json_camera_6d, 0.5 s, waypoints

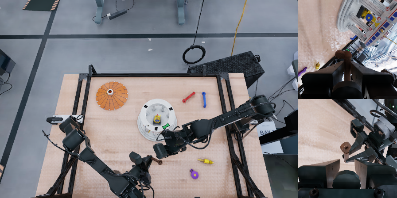R 56 264 830, -56 62 54, -71 -3 -70, 28. L 7 292 876, 67 -48 57, -28 -87 -41, 12. Camera 1040, -2 -41 -91
{"right": {"position": [0.056, 0.264, 0.830], "rotation": [0.425, 0.781, -0.458, -0.711, -0.025, -0.703], "gripper": 0.028}, "left": {"position": [0.007, 0.292, 0.876], "rotation": [-0.693, -0.112, 0.712, -0.275, -0.872, -0.406], "gripper": 0.012}}

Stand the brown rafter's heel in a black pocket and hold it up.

{"right": {"position": [0.036, 0.290, 0.853], "rotation": [0.407, 0.781, -0.474, -0.708, -0.058, -0.704], "gripper": 0.026}, "left": {"position": [0.007, 0.292, 0.876], "rotation": [-0.693, -0.114, 0.712, -0.275, -0.871, -0.407], "gripper": 0.000}}
